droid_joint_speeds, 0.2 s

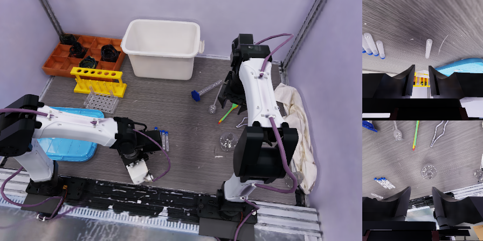R joints 4 90 91 -77 6 23, 293 -283 206, 25 -9 -96, -33 -94 0, 51. L joints -71 101 64 -56 -16 74, 171 70 58, 24 14 -96, -58 81 -2, 32. Camera -171 -168 828, 53 7 -85, 13 -99 0

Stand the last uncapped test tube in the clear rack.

[0.00, 0.00, 0.00, 0.00, 0.00, 0.00, 0.42, -0.06, 0.01, 0.01, -0.02, 0.01, -0.05, 0.62]
